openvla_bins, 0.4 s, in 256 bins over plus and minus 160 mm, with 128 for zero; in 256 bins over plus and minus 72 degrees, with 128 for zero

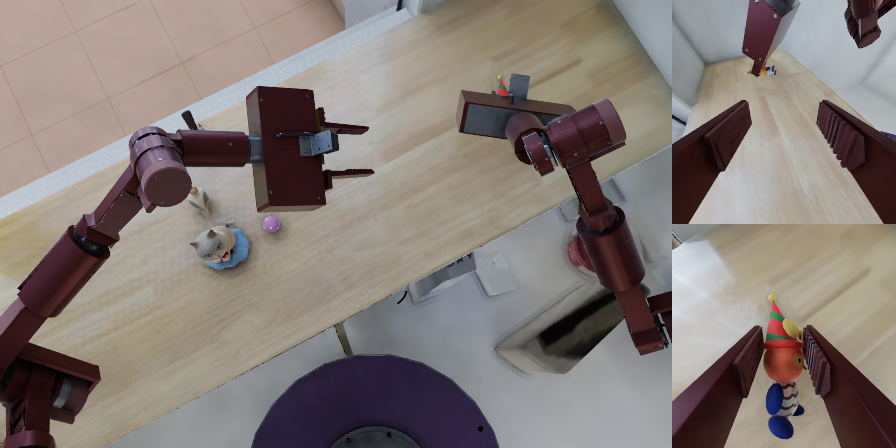R 268 -194 1053, 10 -38 92, 99 15 -5, 31. L 35 -103 953, 88 -4 48, 11 98 -14, 55. Camera 1044, 0 -20 -98

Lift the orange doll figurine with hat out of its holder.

93 156 116 117 117 72 56 128 128 128 128 128 128 151
